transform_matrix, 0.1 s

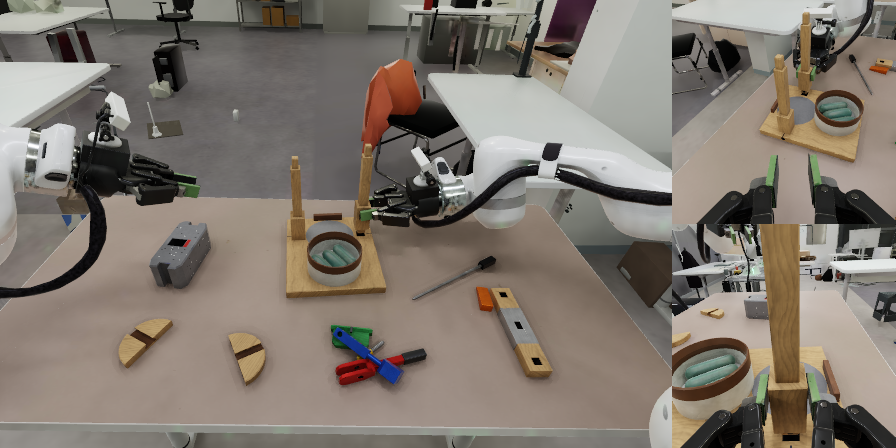R 597 -82 89, -9 99 -14, 100 9 0, 33. L 472 239 220, 42 -80 -43, -89 -46 0, 31. Camera -78 -1 563, 79 -2 -61, -1 -100 3
right matrix: -0.015 0.996 -0.088 0.597 0.142 0.089 0.986 -0.082 0.990 0.003 -0.142 0.089; gripper: 0.033
left matrix: 0.199 -0.886 0.419 0.472 -0.383 -0.464 -0.799 0.239 0.902 -0.001 -0.432 0.220; gripper: 0.031

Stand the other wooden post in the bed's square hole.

right matrix: -0.018 0.996 -0.086 0.598 0.144 0.088 0.986 -0.082 0.989 0.005 -0.145 0.084; gripper: 0.000
left matrix: 0.199 -0.886 0.418 0.472 -0.383 -0.463 -0.799 0.239 0.902 -0.001 -0.432 0.220
